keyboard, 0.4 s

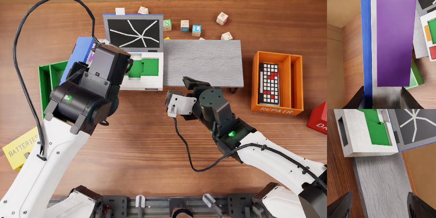R 47 749 310, -46 46 76, 26 -74 62, 56. L -202 599 286, -42 65 64, 76 63 -15, 31. Camera 902, -2 95 31, 100 2 0

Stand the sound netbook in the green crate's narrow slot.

R> a44 f9 s7 i9 e2 l6 L> a51 f12 w10 k5 q9 l6 x31
